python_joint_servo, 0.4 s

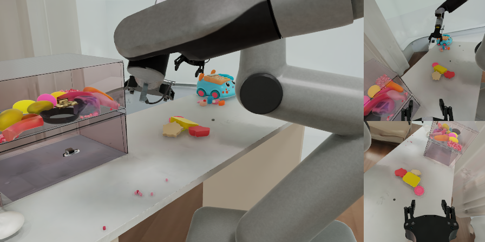R joints -44 54 17 -104 14 -23 57, 244 -254 159, 24 79 -56, 96 -12 24, 69. L joints 44 47 -15 -113 -12 -17 -57, 235 198 189, 29 -83 -48, -95 -21 -22, 69. Camera -4 907 380, 21 -92 -33, -97 -22 0
right.servo_j([-0.773, 0.950, 0.296, -1.818, 0.248, -0.407, 1.002])
right.gripper.move(0.069)
left.servo_j([0.770, 0.820, -0.264, -1.976, -0.206, -0.290, -0.987])
left.gripper.move(0.069)

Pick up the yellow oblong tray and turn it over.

right.servo_j([-0.684, 0.984, 0.189, -1.838, 0.196, -0.358, 0.996])
left.servo_j([0.666, 0.837, -0.141, -1.956, -0.152, -0.285, -0.992])
